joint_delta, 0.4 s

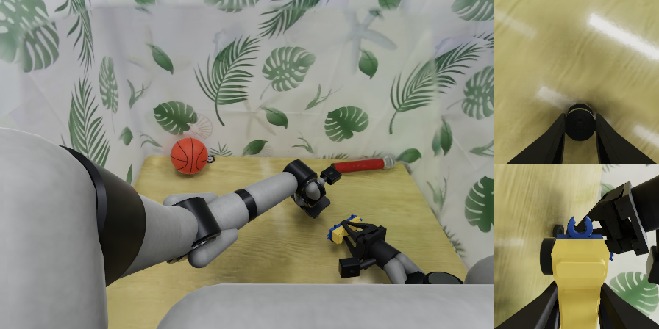R joints 35 71 -6 -124 -54 -3 14, 398 -211 79, 82 47 -34, 30 16 94, 30. L joints -24 -6 -54 -67 18 52 -4, 495 -152 39, 26 -39 -88, -81 -58 2, 26. Torso joints 686. Base. Camera 63 59 666, 70 -1 -72, 0 -100 1

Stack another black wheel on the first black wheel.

R500500500500500500500479 L504492500523485483500484 B500500500
